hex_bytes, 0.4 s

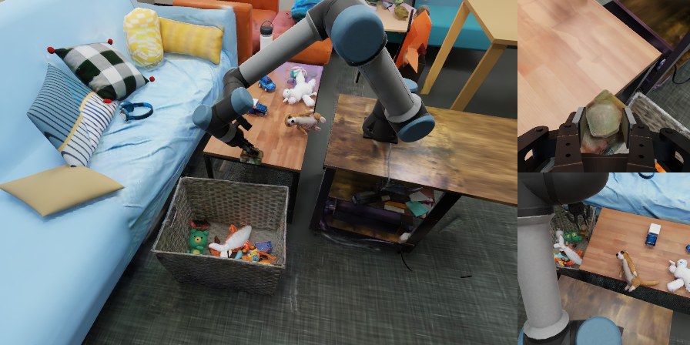R -23 770 791, 54 79 29, 52 -5 -85, 34. Camera 880, 0 76 65, 100 0 0

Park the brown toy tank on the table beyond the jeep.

8524368B37B080C82AFFF
